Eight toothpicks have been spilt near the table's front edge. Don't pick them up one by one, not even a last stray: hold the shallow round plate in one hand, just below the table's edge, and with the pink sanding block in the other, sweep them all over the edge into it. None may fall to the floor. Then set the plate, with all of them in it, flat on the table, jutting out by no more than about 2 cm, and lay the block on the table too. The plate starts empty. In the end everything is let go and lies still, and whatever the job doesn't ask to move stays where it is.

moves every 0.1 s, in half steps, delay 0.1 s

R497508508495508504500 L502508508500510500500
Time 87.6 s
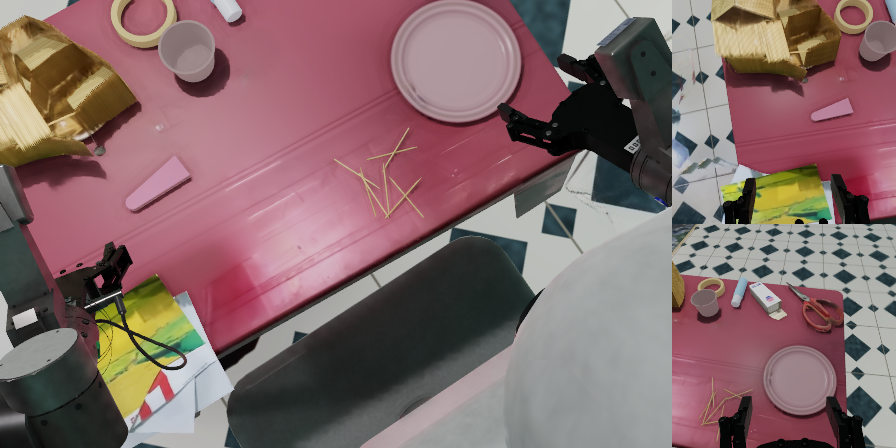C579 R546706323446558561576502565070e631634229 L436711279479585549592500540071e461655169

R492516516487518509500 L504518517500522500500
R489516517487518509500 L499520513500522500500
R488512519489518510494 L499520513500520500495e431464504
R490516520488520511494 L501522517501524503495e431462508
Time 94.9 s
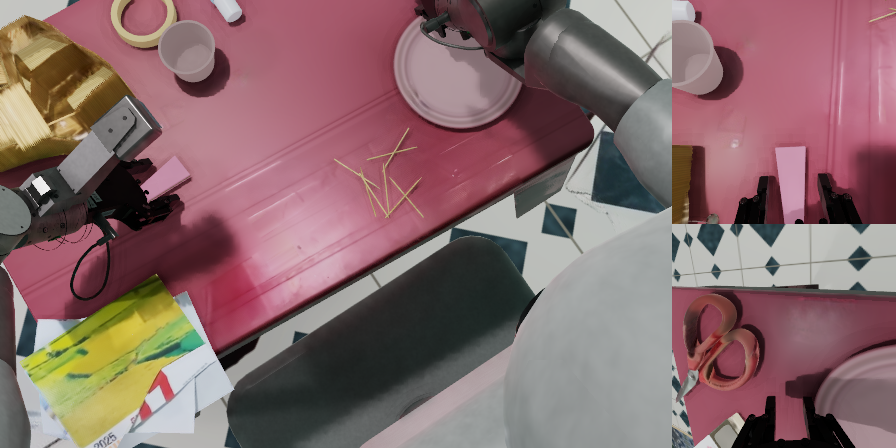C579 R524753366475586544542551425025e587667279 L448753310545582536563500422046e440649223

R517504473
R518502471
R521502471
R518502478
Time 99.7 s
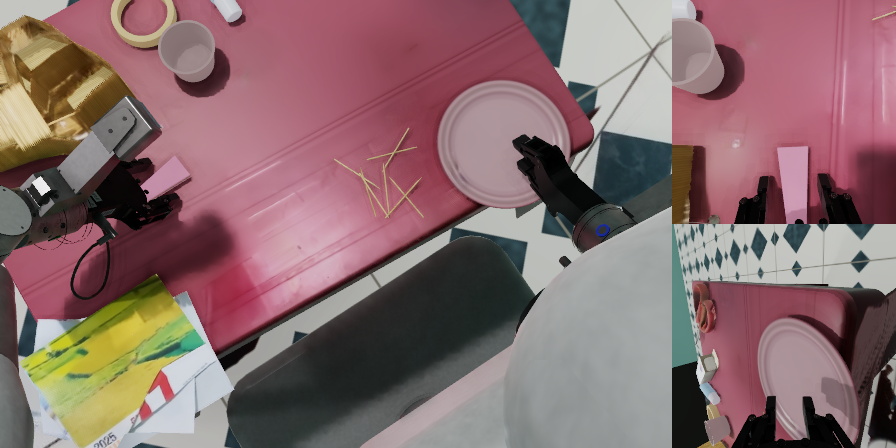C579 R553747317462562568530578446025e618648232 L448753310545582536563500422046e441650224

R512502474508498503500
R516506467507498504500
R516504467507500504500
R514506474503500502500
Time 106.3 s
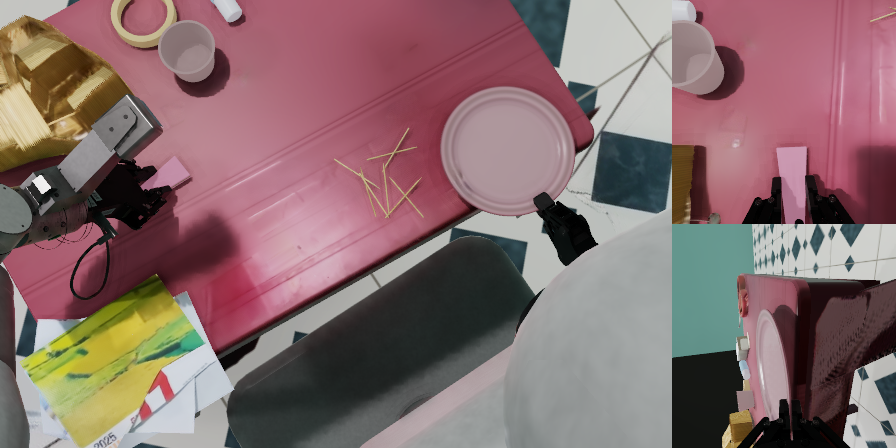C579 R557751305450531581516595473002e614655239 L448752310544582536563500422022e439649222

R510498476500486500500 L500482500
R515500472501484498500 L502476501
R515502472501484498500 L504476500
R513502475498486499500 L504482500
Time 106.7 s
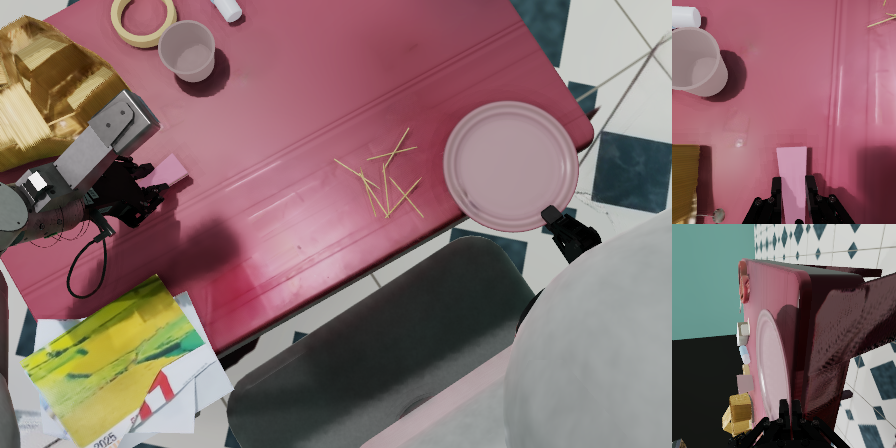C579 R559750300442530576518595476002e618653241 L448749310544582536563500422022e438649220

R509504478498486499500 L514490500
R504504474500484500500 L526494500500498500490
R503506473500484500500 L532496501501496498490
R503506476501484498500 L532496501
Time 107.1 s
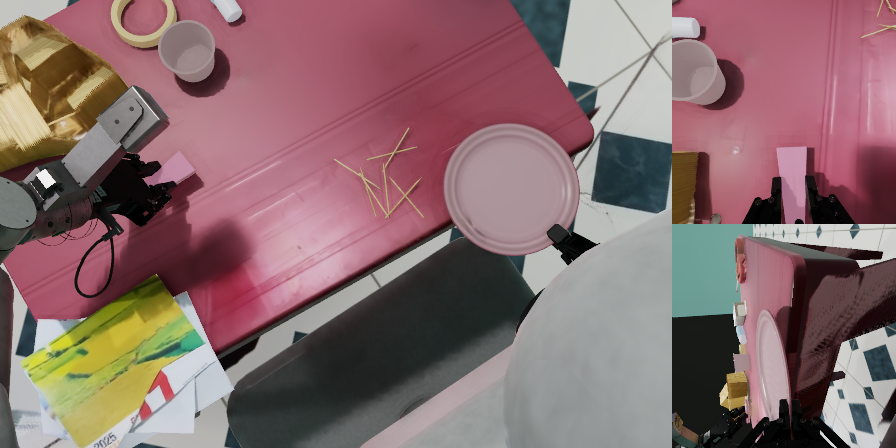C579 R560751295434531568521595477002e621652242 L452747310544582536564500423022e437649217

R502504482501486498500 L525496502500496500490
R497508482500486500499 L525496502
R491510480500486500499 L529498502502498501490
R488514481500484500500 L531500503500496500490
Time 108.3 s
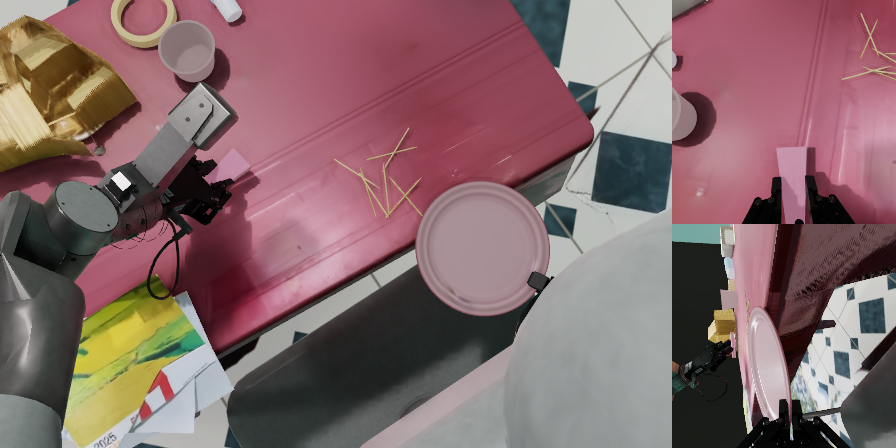C579 R554757282416530544527595486002e618657251 L467747311540582540570501428022e440652212

R488518478498484499499 L534498502501498498490
R486518477501484498499 L533500504501496498490
R483518478501484498499 L536498504
R484516480498486499498 L532498501500498500490
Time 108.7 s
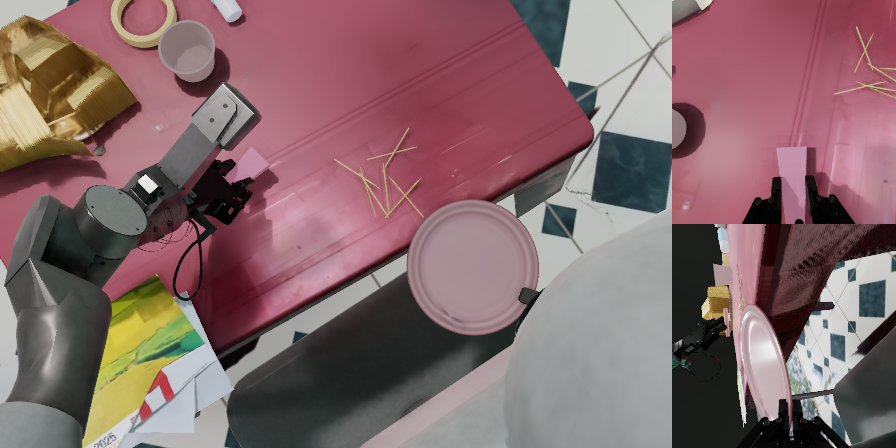C579 R551760277411531534529595489003e615659254 L473747311540582541571500430022e442654211

R486514482500486500498 L531498503500498500490
R486516482500484500498 L536500504501498498490
R484518480500484500498 L537500502501496498490
R483516482500486500498 L537500502
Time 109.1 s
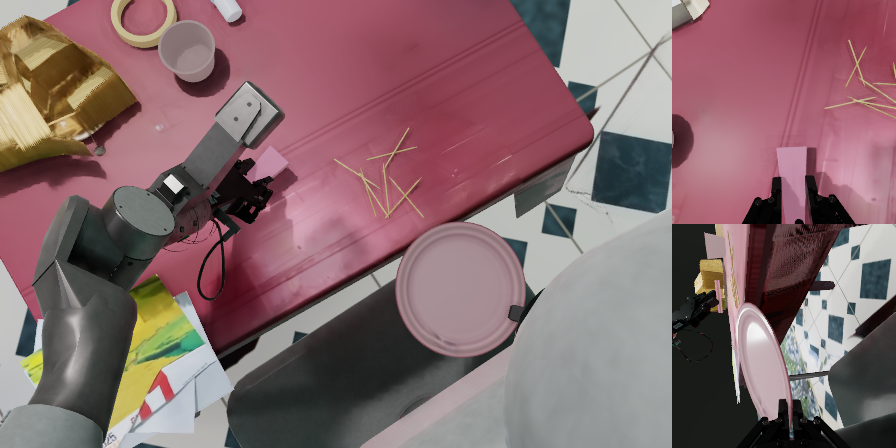C579 R549763272408530524529595492003e611661257 L479747311539582542573501432022e444655210

R485514483500488500498 L531498503
R487512494500492500498 L531498503500498500490
R487512501500494500500 L532500501500496500490
R488512504 L538498503
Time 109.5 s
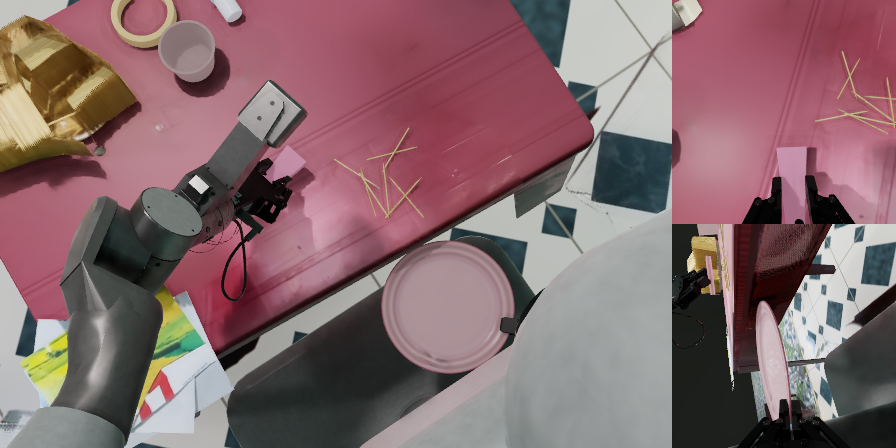C579 R547765270406531517530595494002e604664260 L484747311538582543574500433022e446657210

R488512504500496500500 L537500502500496500490
R489512503 L531498503
R492506505 L534498502
R495502504 L531498503501498498490
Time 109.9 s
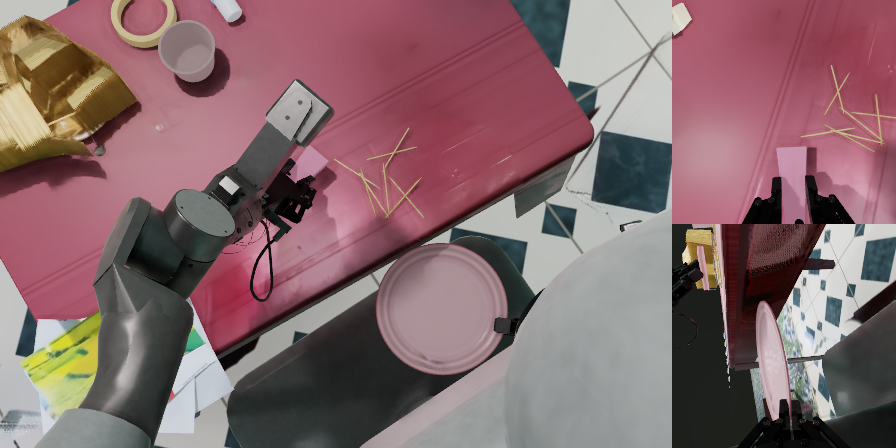C579 R546767270406531515531595494002e597667263 L490747312537582543576500435022e449659210

L537500502501496498490
L537500502
L532498501501498498490
L531498503500496500490
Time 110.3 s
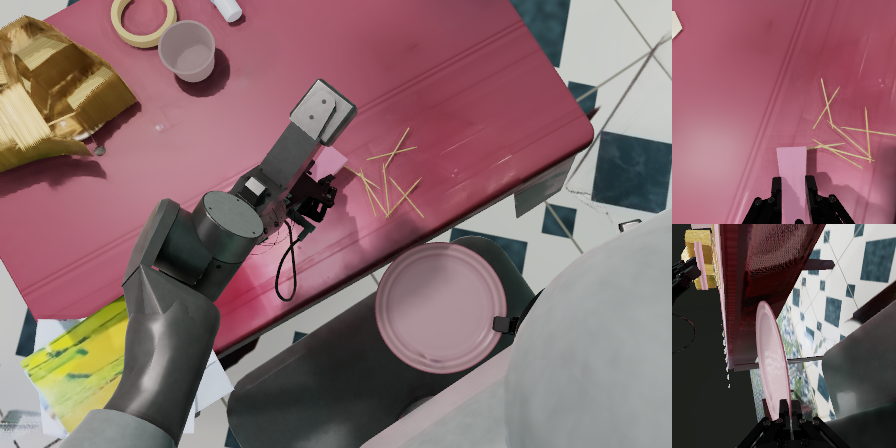C579 R545767270406531515531595494002e595667263 L496747312536582544577500437022e452660210

L532500501
L537496505501498498490
L534498502501496498490
L532500501
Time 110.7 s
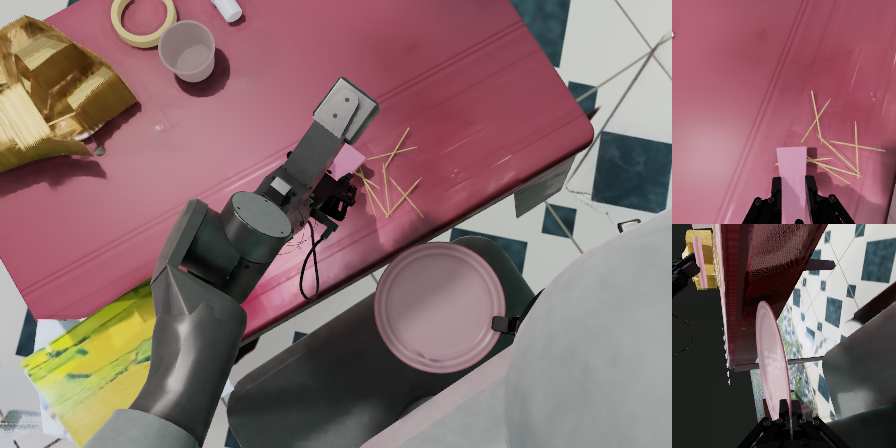C579 R545767270406531515531595495002e595667263 L501747312535582545579500439022e455662210

L532500501500498500490
L531498503500496500490
L537498502
L537498502501498498490
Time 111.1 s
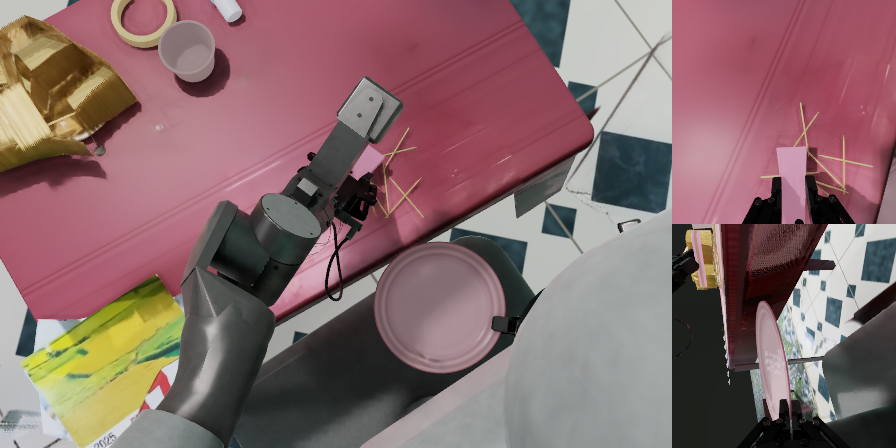C579 R545767270406531515531595495002e595667263 L507747312534582546581500441022e459663210

L531498503
L531500500500498500490
L532500501500496500490
L535500501
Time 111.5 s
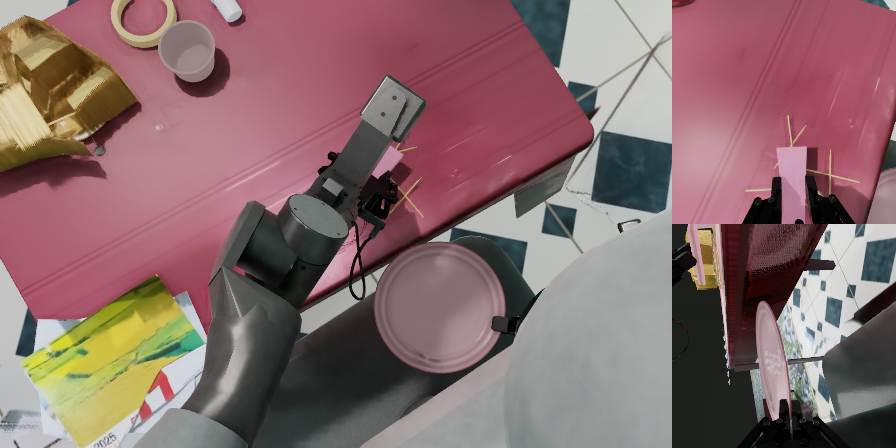C579 R545767270406531515531595495002e595667263 L513747313533582547582500443022e463665210

L535500501500496500490
L529500502
L533500500
L529500502500496500490
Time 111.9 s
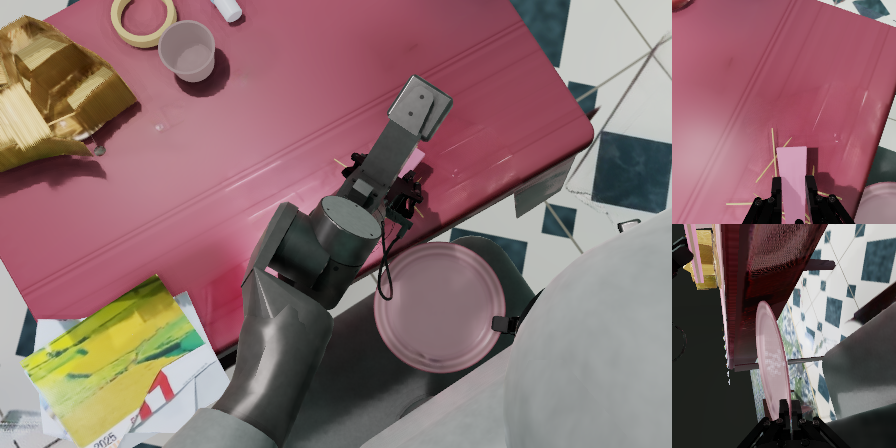C579 R545767270406531515531595495002e595667263 L519747313531582548583500445022e467666210

L533502500
L535500501500496500490
L528500501
L529502499
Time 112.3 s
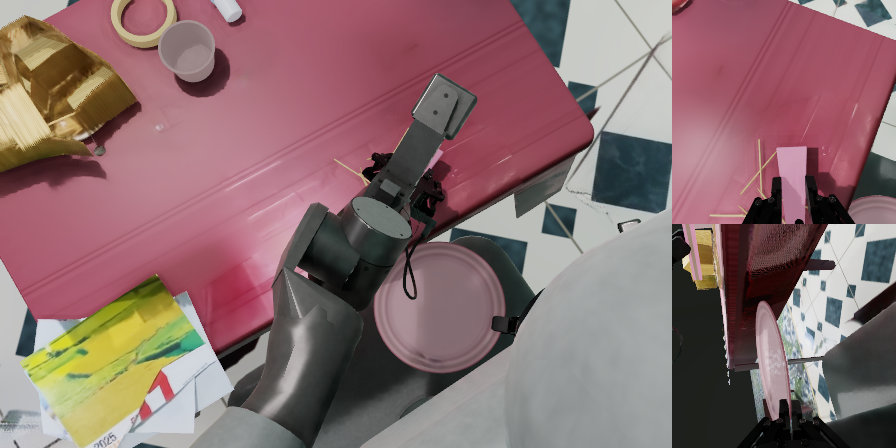C579 R545767270406531515531595495002e595667263 L524747313530582548585500447022e472667211

L526504500500498500490
L526504500
L523502501500498500490
L521502501
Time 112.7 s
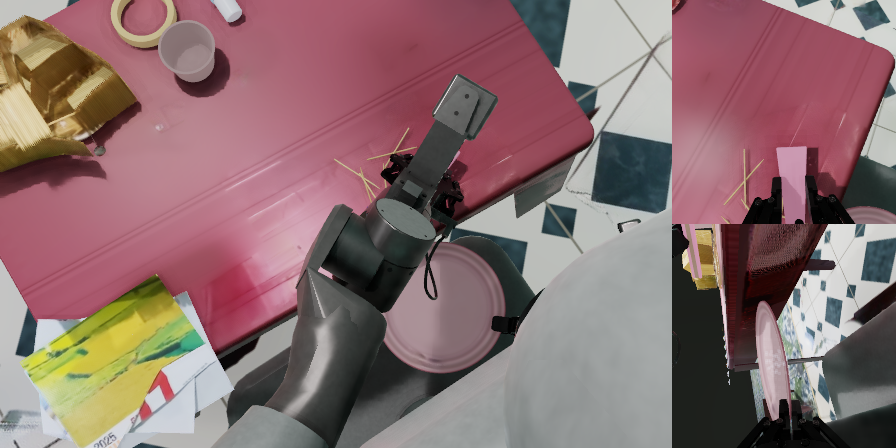C579 R545767270406531515531595495002e595667263 L528747313529582549585501448022e475668211

L521502501500498500490
L517502499
L512502500
L507506500
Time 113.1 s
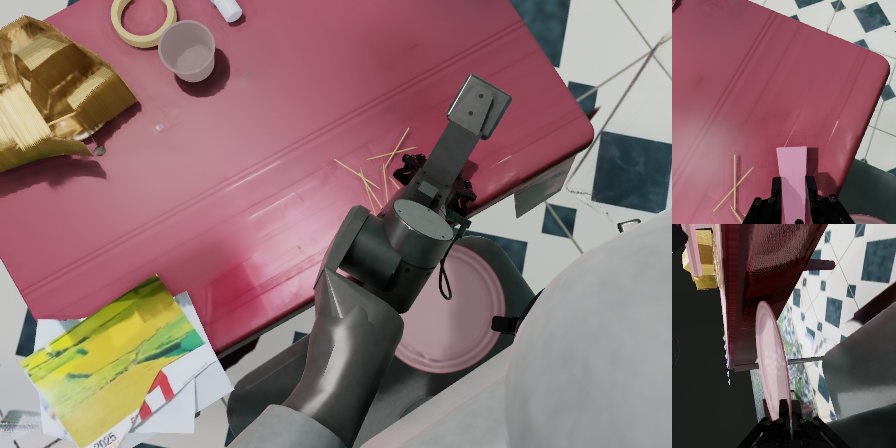C579 R545767270406531515531595495002e595667263 L531748313529582549586500449022e477668212

L504508500
L503510502e493498512
L503510502500498500490e493498512
L501510503
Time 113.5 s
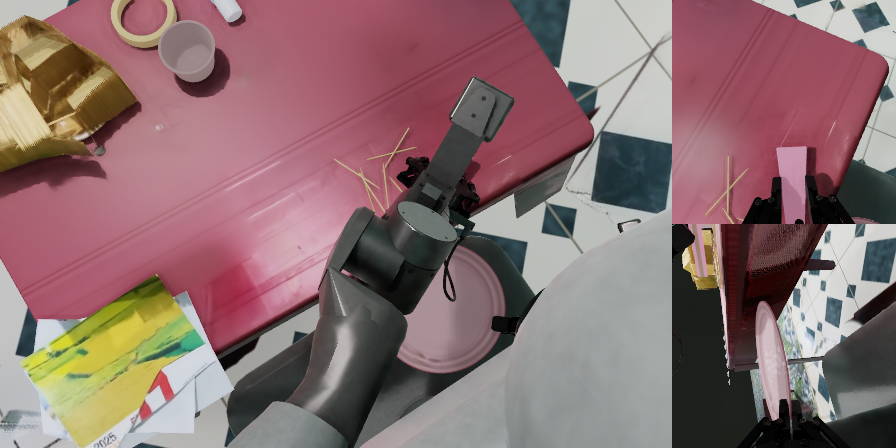C579 R545767270406531515531595495002e595667263 L531750313529582549586500450022e477668213

L502510501
L503508502
L502508504
L503508502
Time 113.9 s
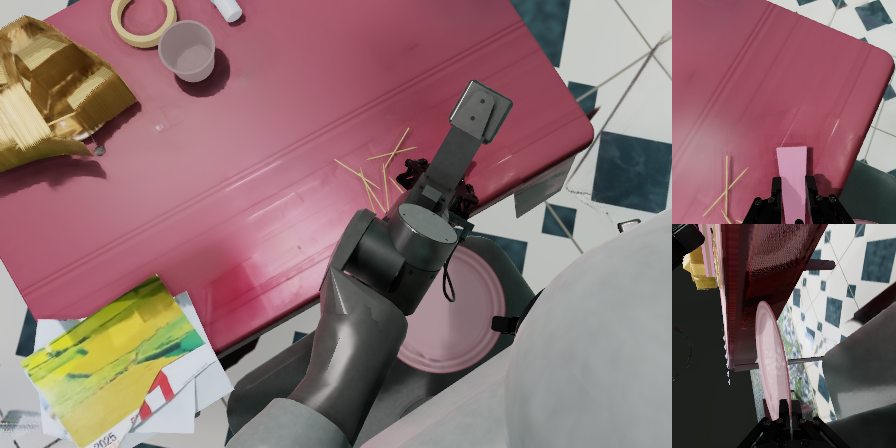C579 R545767270406531515531595495002e595667263 L531752313528582549586500450022e477668213

L503506502
L503506502
L501506503e491498511
L501506503e491498511
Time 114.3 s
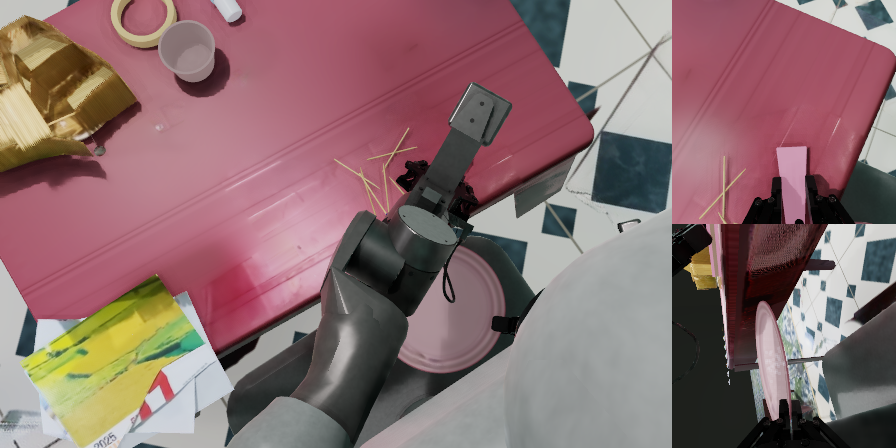C579 R545767270406531515531595495002e595667263 L532753313529582549587500450022e477668214

L497506501
L496504500
L497504498
L497504498
L497504498
L498504499
L498504499
L497504498
L497504498
L497504498
L497504498
L497504498
L497504498
R495500497497500501500 L486504503
R492500495 L476504508
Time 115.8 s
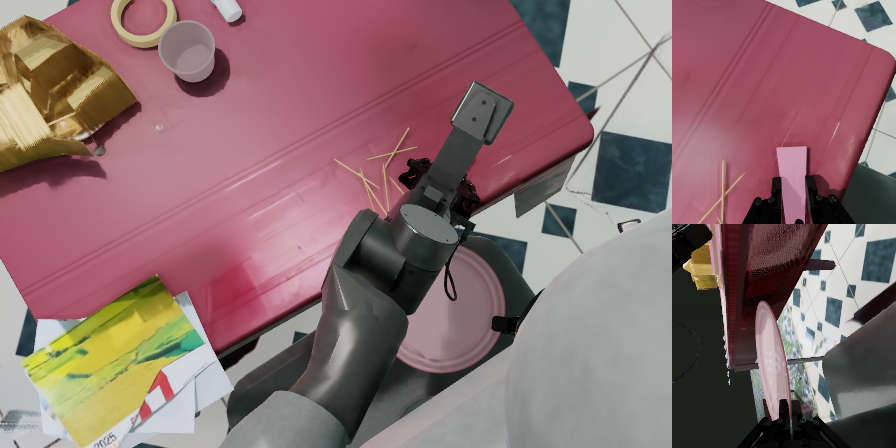C579 R545767270406531515530595494002e596667263 L532753314529582550586500449022e476667216

R490500494496498500500 L469504511
R493500496 L469504511
L468504510
R507498497e509498496 L465504511
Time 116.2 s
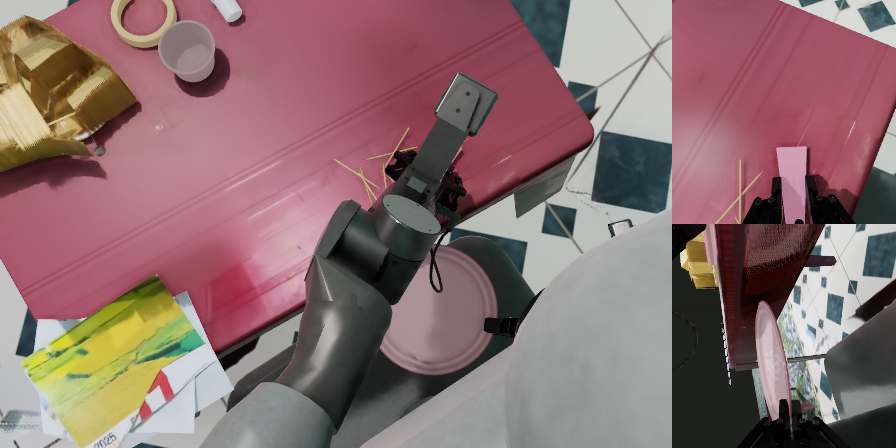C579 R543767270406531514530595493002e598666262 L527753316529582550586500449022e474667217

R504500498e497500501 L465504511
R503500502e492502502 L474504507
L474504507
Re491502504 L473504509
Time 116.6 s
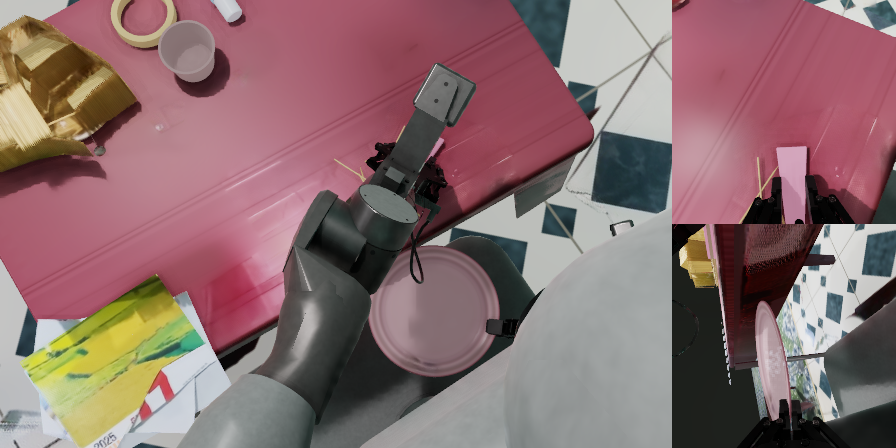C579 R543767270406531514530595493002e600666262 L523753318529582550586500449022e471666218

Re488504504 L465504511e475492513
Re486504503 L465504511e474492512
Re486504503 L472504506
Re486504503 L478504505
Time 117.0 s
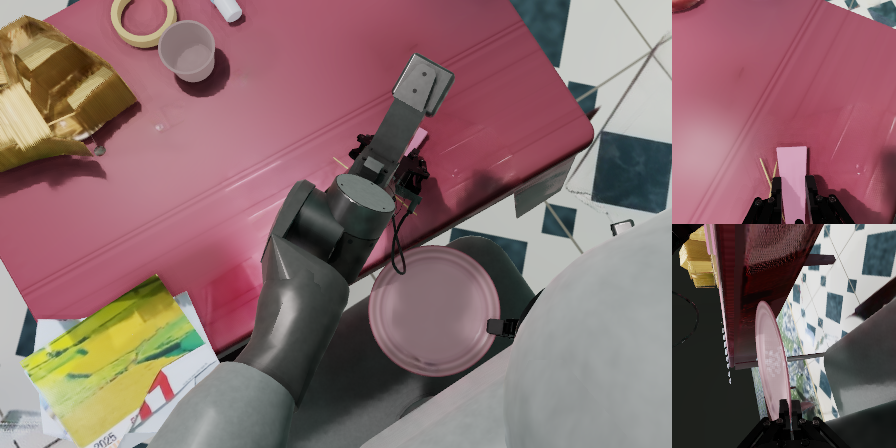C579 R544767270406531514531595493002e600666262 L517753321529582550586500450022e468665220

Re486504503 L475504506
Re485504505 L468504510
Re485504505 L465504511
Re485504505 L474504507
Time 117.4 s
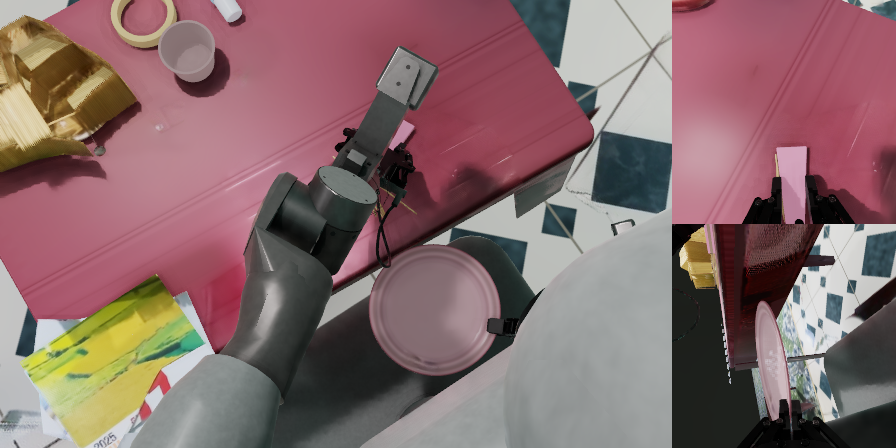C579 R544767269406531514531595492002e600666262 L513753323529582550586500449022e466664222

Re485504505 L474504507
Re485504505 L474504507
Re485504505 L466504509
Re485504505 L465504511
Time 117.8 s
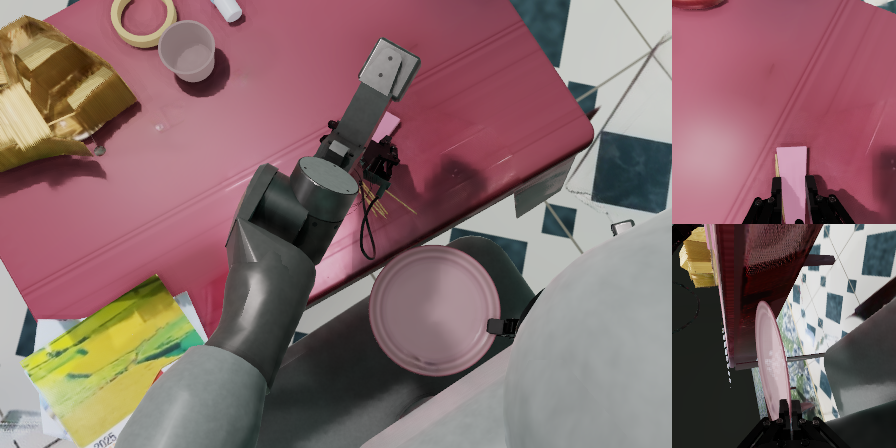C579 R544767270406531514531595492002e600666262 L509753325529582550586500449022e464663223

Re485504505 L475504506
Re485504505 L475504506
Re485504505 L472504506
Re485504505 L465504511
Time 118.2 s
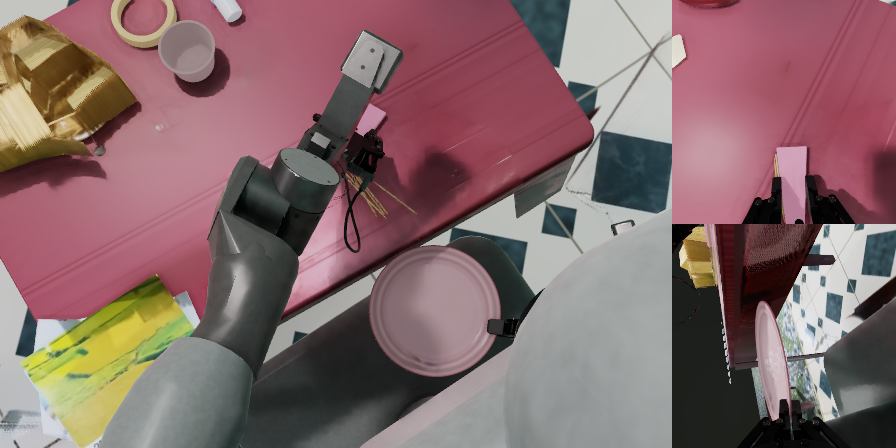C579 R544767269406531514531595492002e600666262 L505753327529582550586500449022e463662224

Re485504505 L469504509
Re485504505 L482504503
Re485504505 L491504499
Re485504505 L499492494
